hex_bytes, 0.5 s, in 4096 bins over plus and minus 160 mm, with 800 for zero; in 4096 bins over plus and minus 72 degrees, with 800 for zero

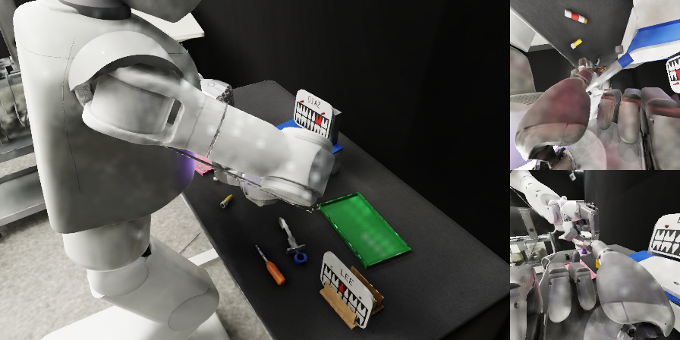R -85 659 941, -33 -47 82, 76 -65 -6, 19, tips -48 -80 195, -45 -105 194, -30 -74 98, -9 -79 96, 11 -86 85. L -80 658 990, 46 78 -43, 81 -57 -16, 15, tips -47 82 193, -47 107 195, -25 80 101, -5 81 94, 14 86 83. Camera 819, 0 63 77, 100 0 0

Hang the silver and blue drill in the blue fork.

645AFA835AD09DF4FCC50800800800800800800800800800800800800800800800AB354B58073282F60DFFF800800800800800800800800800800800800800800800
